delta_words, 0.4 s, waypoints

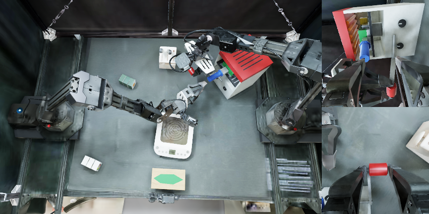R 127 888 439, -23 97 -13, -51 0 86, 36. L 165 871 361, 85 2 52, -3 100 1, 52. Camera 990, 0 95 30, 100 0 0

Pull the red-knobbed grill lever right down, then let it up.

R right 27 up 44 away 15 tipaway 4 ccw 1 tipright 7 close 12 L right 0 tipaway 0 open 1
